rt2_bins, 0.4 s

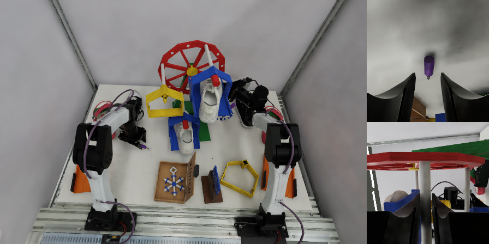R 554 -132 254, 61 79 12, -4 18 -98, 14. L 349 234 33, -2 0 -100, 94 -34 -2, 35. Camera -127 33 931, 57 0 -82, 3 -100 3

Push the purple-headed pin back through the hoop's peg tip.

0 128 128 128 128 128 128 255 128 128 124 128 128 128 152
